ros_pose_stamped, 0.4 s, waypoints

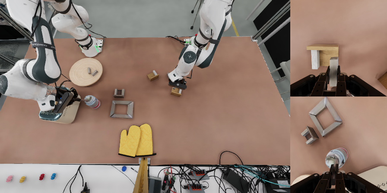R 582 -424 222, -14 23 -96, 80 -54 -25, 8. L 413 263 83, 0 0 -100, -31 -95 0, 18. Camera 828 28 931, -35 -1 -94, 0 100 -1
right_pose: {position: {x: 0.5822, y: -0.4237, z: 0.2216}, orientation: {x: -0.877, y: -0.460, z: 0.010, w: 0.139}}
right_gripper: {position: 0.0078}
left_pose: {position: {x: 0.4132, y: 0.2630, z: 0.0834}, orientation: {x: -0.987, y: 0.159, z: 0.002, w: 0.000}}
left_gripper: {position: 0.0176}

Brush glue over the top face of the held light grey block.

right_pose: {position: {x: 0.5781, y: -0.4219, z: 0.1998}, orientation: {x: -0.877, y: -0.460, z: 0.011, w: 0.139}}
right_gripper: {position: 0.0265}
left_pose: {position: {x: 0.4133, y: 0.2631, z: 0.0834}, orientation: {x: -0.987, y: 0.159, z: 0.002, w: 0.000}}
left_gripper: {position: 0.0004}
